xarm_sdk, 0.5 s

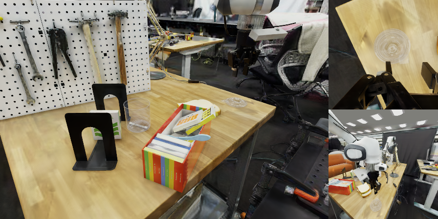R 482 -211 141, 1 0 -100, 35 94 1, 49. Camera 132 528 392, 65 -59 -48, -68 -74 -1
arm.set_servo_cartesian([482.3, -210.5, 141.5, 179.6, 0.4, 159.4])
arm.set_gripper_position(477)

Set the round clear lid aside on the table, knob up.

arm.set_servo_cartesian([488.4, -226.9, 41.6, 180.0, -0.1, 160.2])
arm.set_gripper_position(390)
